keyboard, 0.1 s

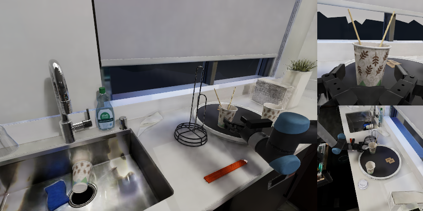R 378 356 655, -16 -2 99, 99 -2 16, 85. Camera 457, 1 41 91, 100 -3 0

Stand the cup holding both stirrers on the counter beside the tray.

-
